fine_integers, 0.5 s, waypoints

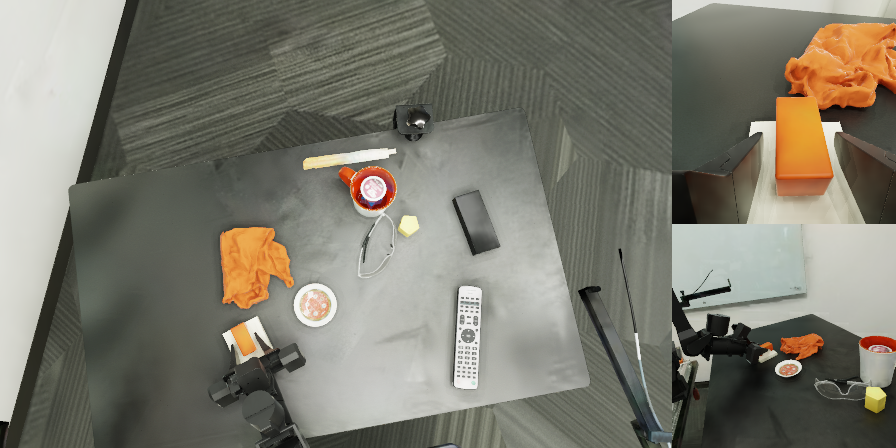R 300 77 35, 87 22 -45, 25 -97 0, 46. Camera 301 -119 1211, 16 -3 -99, -22 -97 -1
29967,7661,3481,-25449,-3178,-15730,4641

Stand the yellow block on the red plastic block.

29670,7557,7553,-27023,-3392,-13292,4735
